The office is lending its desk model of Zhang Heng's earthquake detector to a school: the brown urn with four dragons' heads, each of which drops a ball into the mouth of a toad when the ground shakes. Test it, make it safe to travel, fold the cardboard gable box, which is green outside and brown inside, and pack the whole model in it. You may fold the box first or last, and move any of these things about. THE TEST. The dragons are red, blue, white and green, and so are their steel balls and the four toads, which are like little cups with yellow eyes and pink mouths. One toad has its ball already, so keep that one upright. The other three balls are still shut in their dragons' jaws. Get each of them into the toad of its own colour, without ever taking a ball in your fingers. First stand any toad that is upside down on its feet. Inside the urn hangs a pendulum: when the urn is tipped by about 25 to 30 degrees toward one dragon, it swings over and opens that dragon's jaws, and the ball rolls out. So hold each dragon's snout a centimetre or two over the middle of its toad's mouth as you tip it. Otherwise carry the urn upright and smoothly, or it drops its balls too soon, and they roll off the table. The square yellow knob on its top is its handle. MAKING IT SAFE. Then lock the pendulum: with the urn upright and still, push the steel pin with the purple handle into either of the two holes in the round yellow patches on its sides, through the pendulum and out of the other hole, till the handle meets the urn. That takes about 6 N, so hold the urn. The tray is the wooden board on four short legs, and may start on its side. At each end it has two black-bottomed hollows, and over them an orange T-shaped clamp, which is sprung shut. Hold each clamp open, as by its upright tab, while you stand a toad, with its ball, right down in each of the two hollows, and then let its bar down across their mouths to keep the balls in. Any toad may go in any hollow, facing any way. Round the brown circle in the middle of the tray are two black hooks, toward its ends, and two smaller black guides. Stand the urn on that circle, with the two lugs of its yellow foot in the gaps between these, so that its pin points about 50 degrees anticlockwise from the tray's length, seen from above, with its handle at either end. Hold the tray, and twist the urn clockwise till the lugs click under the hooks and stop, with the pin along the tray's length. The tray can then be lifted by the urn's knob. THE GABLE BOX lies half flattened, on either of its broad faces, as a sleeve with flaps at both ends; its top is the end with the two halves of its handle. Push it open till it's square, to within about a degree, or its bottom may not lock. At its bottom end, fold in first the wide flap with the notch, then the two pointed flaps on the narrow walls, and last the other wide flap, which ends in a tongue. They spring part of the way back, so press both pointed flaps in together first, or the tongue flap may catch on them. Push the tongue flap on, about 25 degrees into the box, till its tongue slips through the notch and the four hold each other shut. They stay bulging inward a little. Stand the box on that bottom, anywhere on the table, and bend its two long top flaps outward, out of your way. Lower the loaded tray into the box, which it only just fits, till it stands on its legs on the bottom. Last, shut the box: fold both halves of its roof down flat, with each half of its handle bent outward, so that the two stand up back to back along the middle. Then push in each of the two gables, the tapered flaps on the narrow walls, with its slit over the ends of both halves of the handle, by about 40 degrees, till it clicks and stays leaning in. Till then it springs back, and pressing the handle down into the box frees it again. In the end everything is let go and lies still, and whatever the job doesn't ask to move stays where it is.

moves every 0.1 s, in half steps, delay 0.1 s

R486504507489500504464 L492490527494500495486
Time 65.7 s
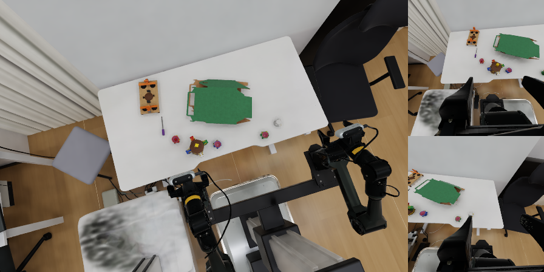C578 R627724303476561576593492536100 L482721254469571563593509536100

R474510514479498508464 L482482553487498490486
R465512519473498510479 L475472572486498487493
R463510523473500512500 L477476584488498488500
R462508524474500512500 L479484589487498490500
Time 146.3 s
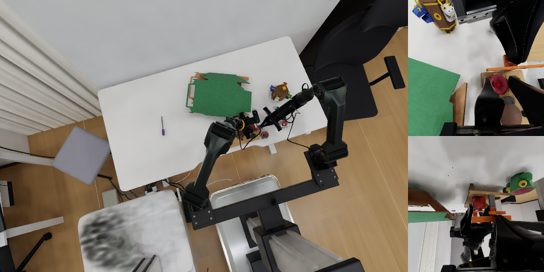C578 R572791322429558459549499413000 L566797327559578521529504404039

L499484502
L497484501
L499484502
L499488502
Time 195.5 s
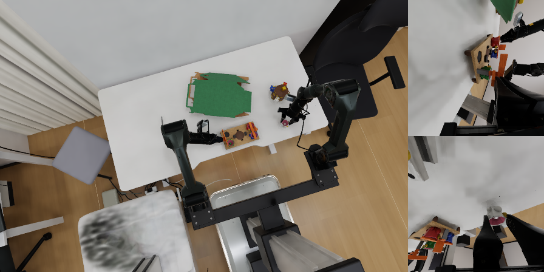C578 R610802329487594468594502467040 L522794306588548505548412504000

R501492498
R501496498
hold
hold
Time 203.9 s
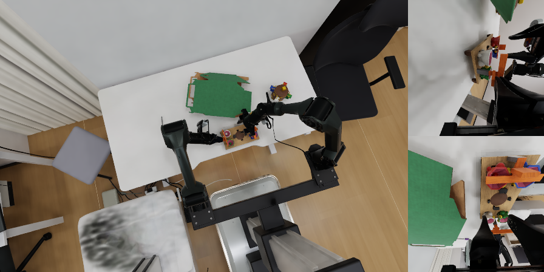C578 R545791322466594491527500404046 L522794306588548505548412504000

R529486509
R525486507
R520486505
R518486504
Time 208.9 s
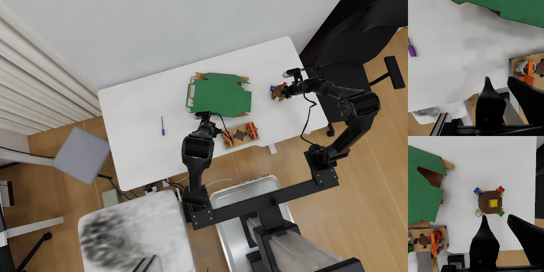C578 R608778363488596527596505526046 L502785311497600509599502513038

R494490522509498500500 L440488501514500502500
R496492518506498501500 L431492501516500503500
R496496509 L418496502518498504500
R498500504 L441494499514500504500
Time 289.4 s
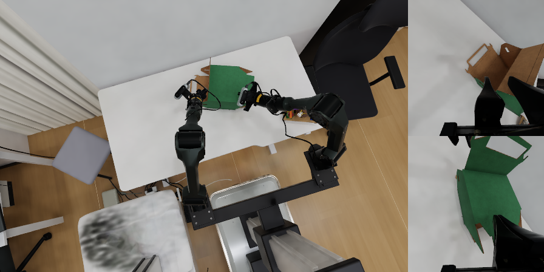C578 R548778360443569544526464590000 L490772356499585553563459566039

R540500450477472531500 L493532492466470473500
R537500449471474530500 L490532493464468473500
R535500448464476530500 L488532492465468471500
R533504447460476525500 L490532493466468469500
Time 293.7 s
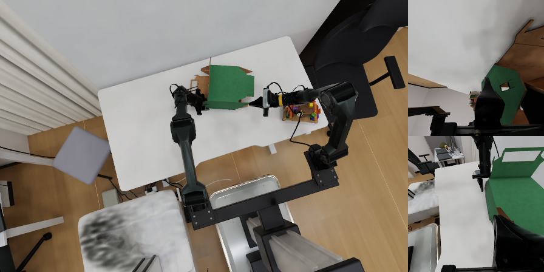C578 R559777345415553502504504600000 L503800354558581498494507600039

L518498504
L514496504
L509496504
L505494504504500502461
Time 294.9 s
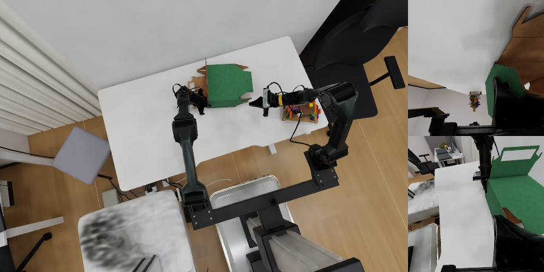C578 R559777345415553502504504600000 L506800354558582499494506600003

hold
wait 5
L495502478501502498499
L491504456501504498499
L488506440499506497499
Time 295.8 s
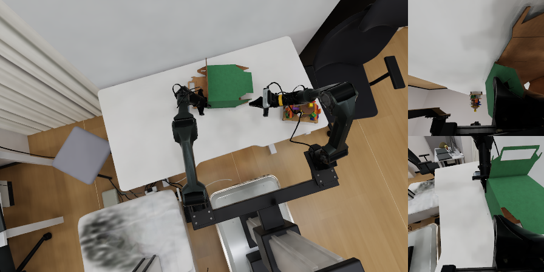C578 R559777345415553502504504600000 L506800352557582498496505600003

L487506437498504495499
L485506438500504491499
L483506437500504487499
L482504439499504482499
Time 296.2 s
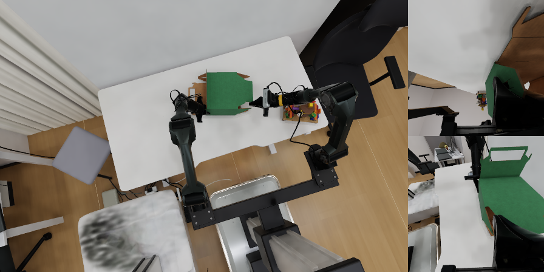C578 R559777345415553502504504600000 L504800342559580495501505600003

L482502439498504479499
L491500458498502486499
L493500457497502483499
L493500457496502480499
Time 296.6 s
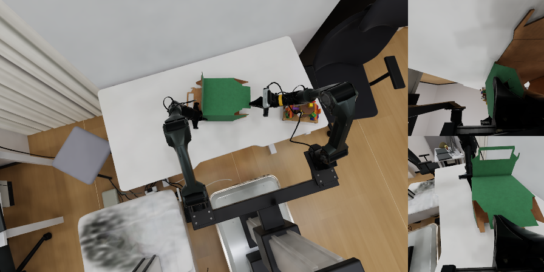C578 R559777345415553502504504600000 L500801334565576495503504600003

L495500458496502480499
L495500463494502480499
L498502466494502480499
L500504467494502480499
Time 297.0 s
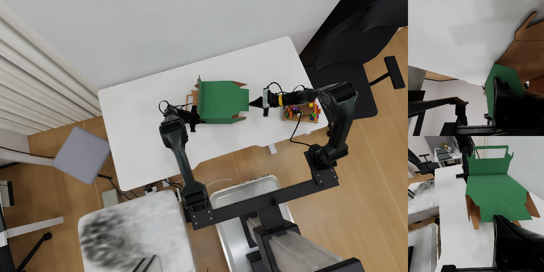C578 R559777345415553502504504600000 L498800330570571494505503600003

L502506468494500480499
L501506470492500479499
L501506470493500477499
L500504471492502474499
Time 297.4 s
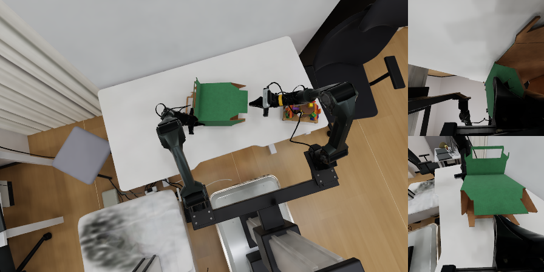C578 R559777345415553502504504600000 L497801326575565493507503600003

L502504481493500481499
L504502486495500487499
L505504489495498491499
L506504492494498493499
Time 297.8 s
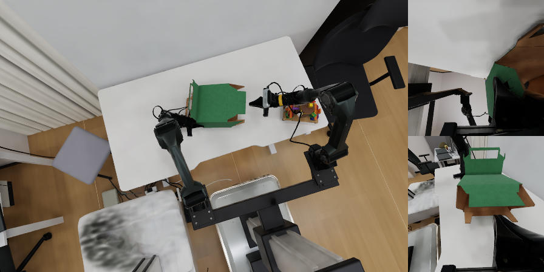C578 R559777345415553502504504600000 L496801324579561492508503600003

L509504491494498493499
L509504491494498493499
L506504492494500493499
L503502493495500496499
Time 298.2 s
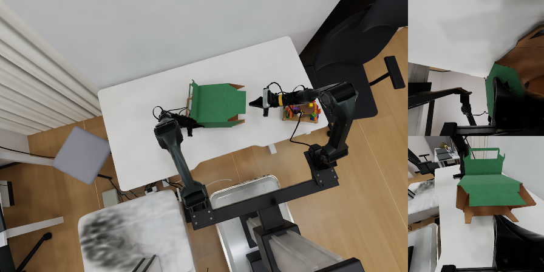C578 R559777345415553502504504600000 L497801324580559492507504600003

L502502496
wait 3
R480510504
R462518507501500498500
R447524509500500496500
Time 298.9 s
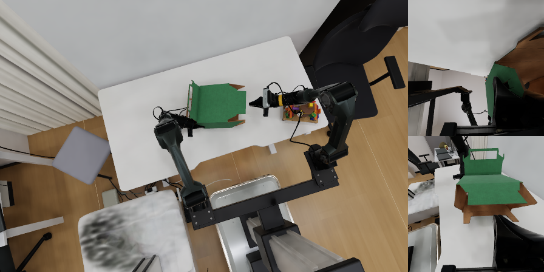C578 R559777345415553501504504600000 L497801324581558491508504600003

R440526512
R457506513
R474486512
R485466509
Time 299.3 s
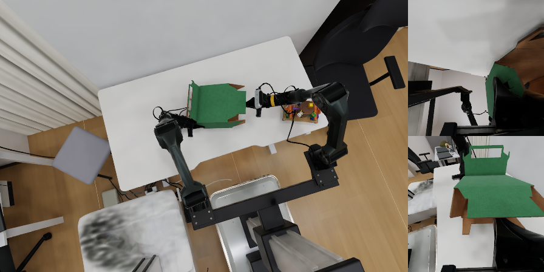C578 R551780345416554500503505600000 L497801324581557491508504600003

R489452510
R485446509
R482444510
R476446509
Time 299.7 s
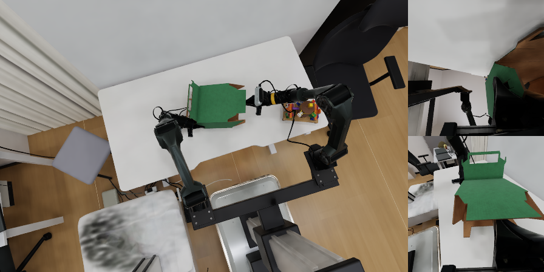C578 R550774345416555501505506600000 L497801324581557491508505600003

R472446509
R465448508
R463450509
R456454509
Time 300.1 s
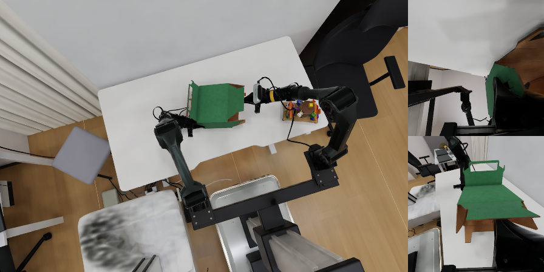C578 R546767346417555500505506600000 L497801324581557491508505600003

R455458508
R450462508
R447464509
R445470510506500501500
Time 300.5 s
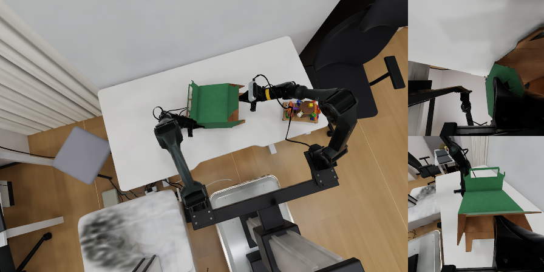C578 R540762346417556500504506600000 L497801324581557491508505600003

R443476509506500501500
R443484509
R446496508
R447504509
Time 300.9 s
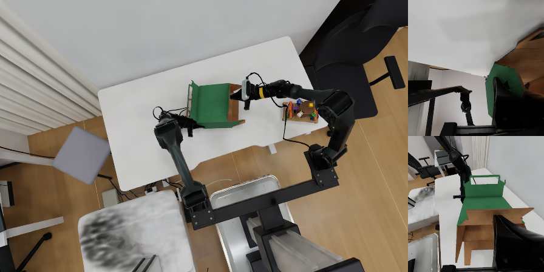C578 R532759347417555501504505600000 L497801324581557491508505600003

R450508508
R465506508
R480502506
R516490503
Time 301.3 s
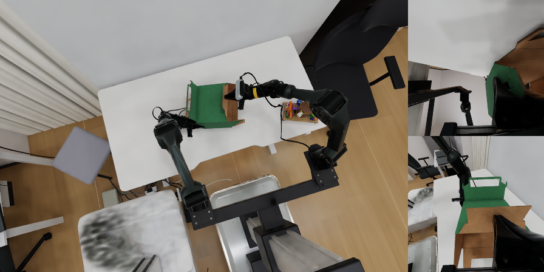C578 R526760347417555501504504600000 L496801324581558491507505600003

R546480501
R543480498
R554470503
R564464501
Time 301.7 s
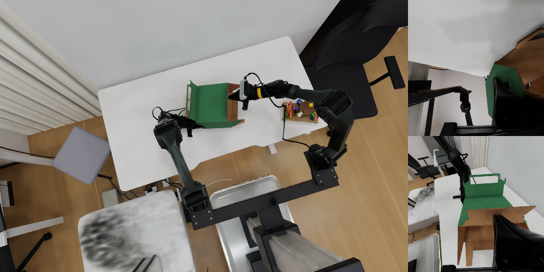C578 R532759346417556501505506600000 L496801324581558491507505600003

R550468501
R555488501
R560508499
R551510499
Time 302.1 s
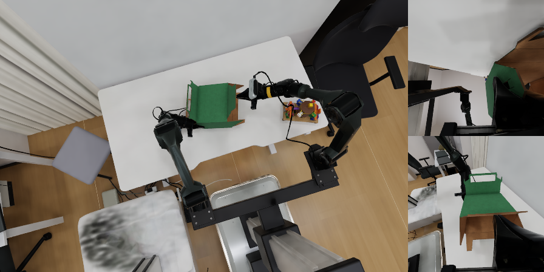C578 R542757346417556500505506600000 L497801324581558491507505600003

R547522502
R545534503
R547542504
R540560503502502501530
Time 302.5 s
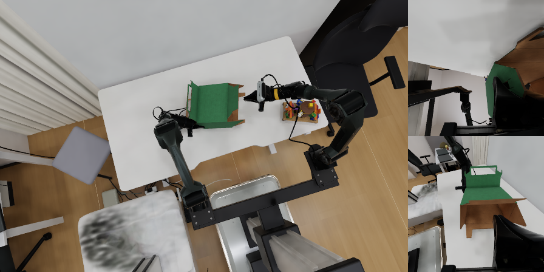C578 R551762345417556500504505600000 L497801324581558491507505600003

R531572503502502501530
R523572502503502499520
R518576504
R513580506
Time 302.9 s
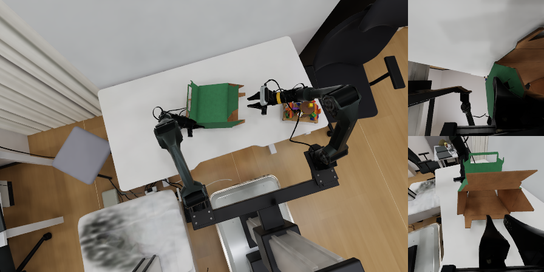C578 R556773345417556501504505600030 L497801324581558491507505600003

R511578505
R502574505
R495564506503500499500
R491554511
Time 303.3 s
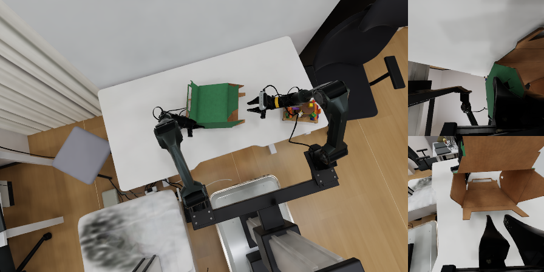C578 R559787344418557500505506600030 L497801324581558491507505600003

R489536510
R485528509
R481524507
R480522506
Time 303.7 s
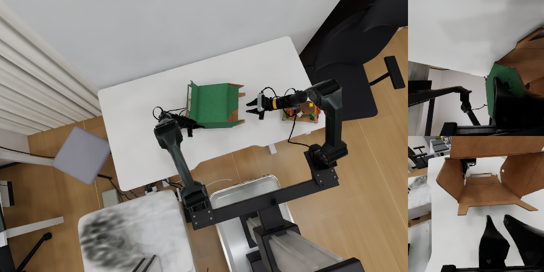C578 R558794345418558501505506600030 L497801324581558491507505600003

R482518505
R484516506
R484516506
R484516506
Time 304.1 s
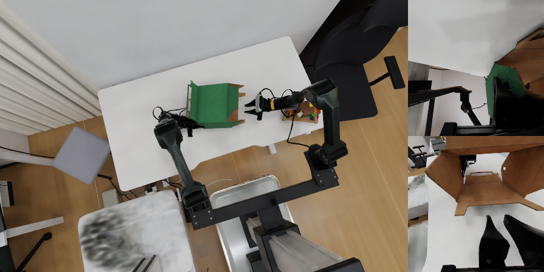C578 R557797345418558501505506600030 L497801324581558491507505600003

R485514504
R487508505
R489504504
R489500504
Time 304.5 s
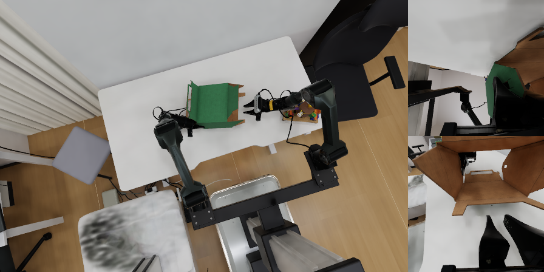C578 R556799345418558501505506600030 L497801324581558491507505600003

R489500504
R489500504
R491500505
R494500504
hold
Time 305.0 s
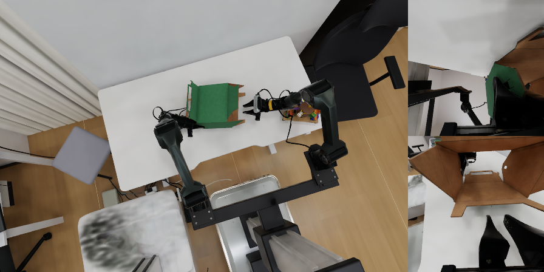C578 R555799346418557501505505600030 L497801324581558491507505600003

hold
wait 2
R482508501501500503500
R465518504502498505500
R454522505501498507500
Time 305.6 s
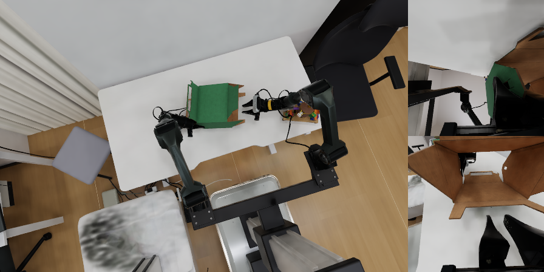C578 R553800346418557501505504600030 L497801324581558491507505600003

R452522504501498507500
R466504502
R479490502
R490480502
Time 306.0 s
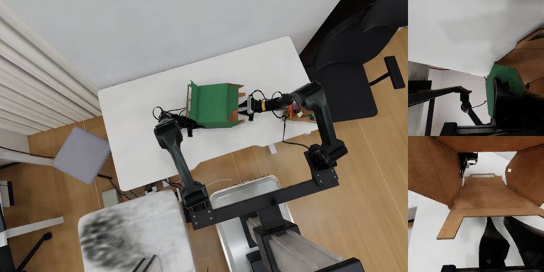C578 R546803346416554500502503600030 L497801324581558491507505600003

R491472505
R490468507
R489466506
R483466503
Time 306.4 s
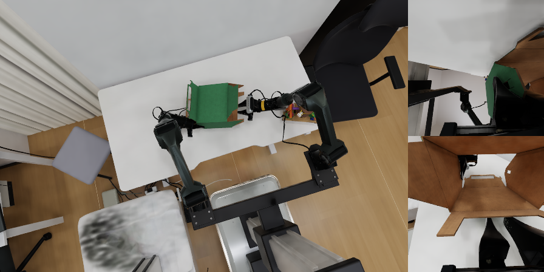C578 R545802346416554501503503600030 L497801324581557491507505600003

R479464502
R475464502
R470464504
R465468504
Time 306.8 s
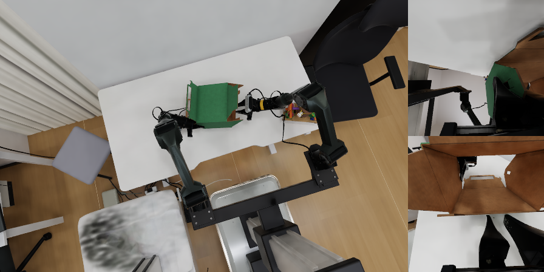C578 R544800346417556501504504600030 L497801324582557491507505600003

R461472504502498505500
R463476503502498505500
R465478504502498505500
R474482504
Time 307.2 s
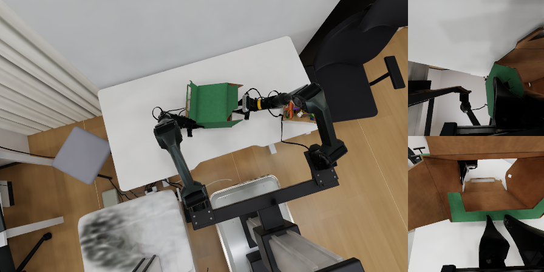C578 R540799347417555500503504600030 L496801324581558492506505600003

R483486503
R516474503499502502470
R544462500499502502470
R562450494499500502485
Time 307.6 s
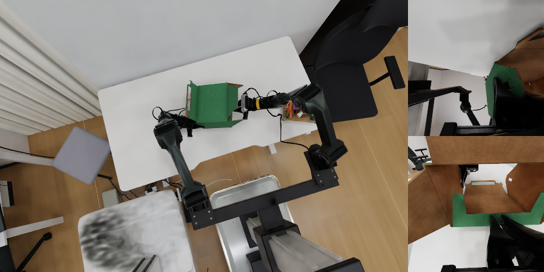C578 R539797346416554500502503600008 L497801324581558491507505600003

R575448495
R569448475501500503500 L496500498
R561450453501500507500 L496500500
R542462458501498507500 L496500500
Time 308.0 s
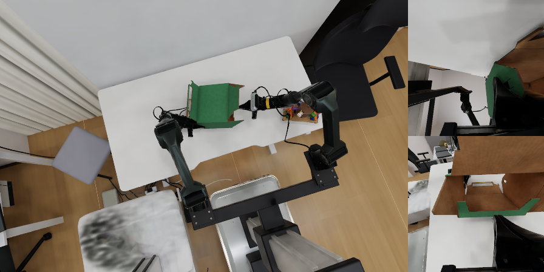C578 R549789344415553500503505600000 L497801324581558491508505600003

R532464451501500507500
R528462445501502507500
R524466447501502507500
R515468443
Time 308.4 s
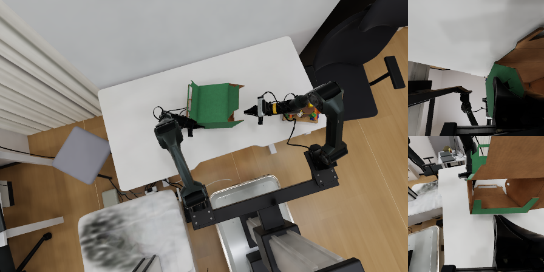C578 R554784335413549500502505600000 L497801324581558491508505600003

R507470442
R503472442
R503480460
R502484466
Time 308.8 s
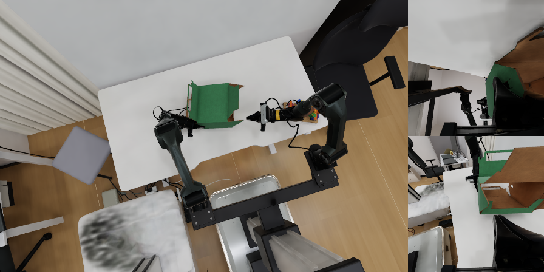C578 R555780326412548500503505600000 L497801324581558491508505600003

R502486468
R500484471
R502486472
R502486477
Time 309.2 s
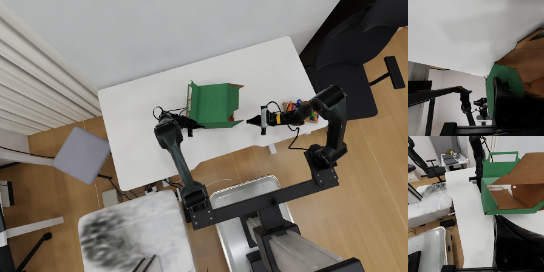C578 R555779321412548500503504600000 L497801324581558491508505600003

R503488479
R503488479
R503488479
R502488481
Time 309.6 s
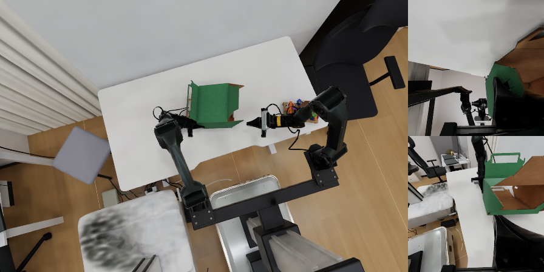C578 R555778319412548501503504600000 L497801324581558491508505600003

R502490486
R502492490
R503494495
R504494495
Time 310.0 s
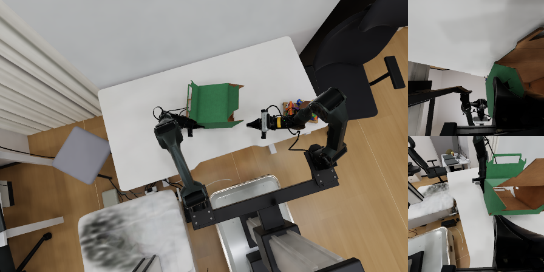C578 R555777317412548501503504600000 L497801324581558491508505600003

R504494495
R504494495
R503494497
R503496499
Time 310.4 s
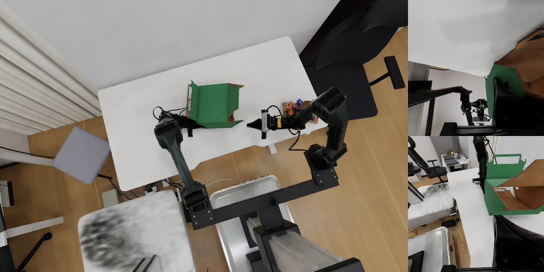C578 R555777317412548501503504600000 L497801324581558491508505600003

hold
hold
hold
R472514498
R444526496
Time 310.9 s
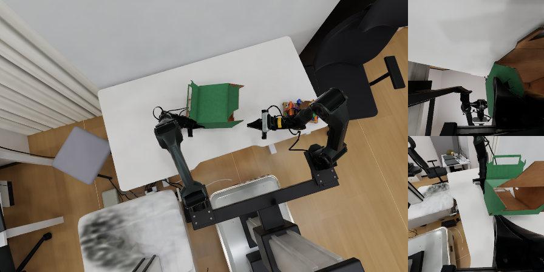C578 R555776316412548501503504600000 L497801324581558491508505600003

R449526496
R455528506
R458532509
R469528525
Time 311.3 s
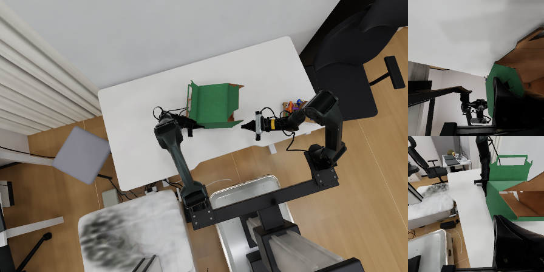C578 R547779315412547500502502600000 L497801324581558491508505600003

R481522537
R491520549
R494518552
R490522550
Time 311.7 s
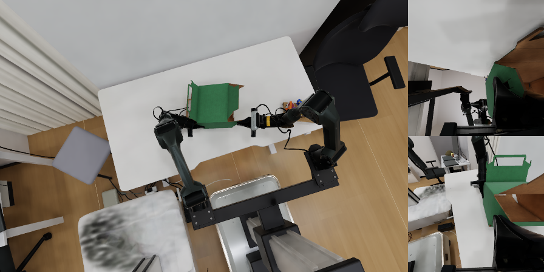C578 R543780321411546501502502600000 L497801324581558491508505600003

R485524546
R476526542
R469526539
R463530533
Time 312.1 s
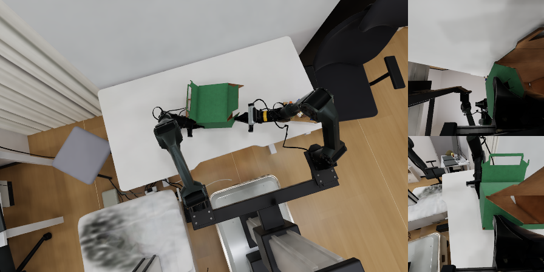C578 R540782327411546500501503600000 L496801324581558492507505600003

R460530525498504495500 L503500497
R473526516 L503500499
R485520509
R522504506
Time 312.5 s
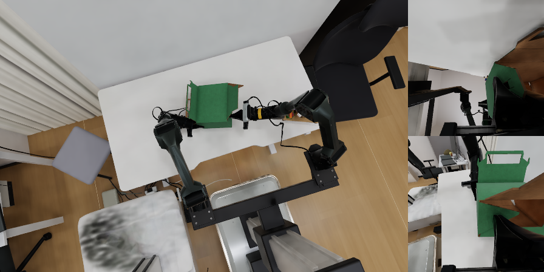C578 R534784331412547501502502600000 L496801324581558492507505600003

R551490504
R560484499
R566472515
R565466526
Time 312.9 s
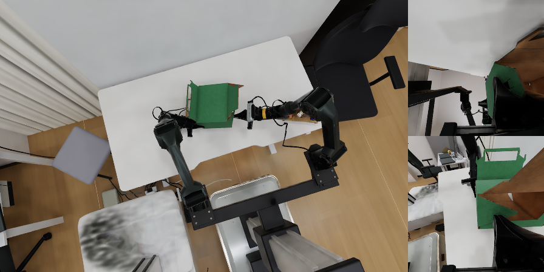C578 R541783330413549501504504600000 L497801324581558491507505600003

R550474525
R536484541
R528490559
R526490572
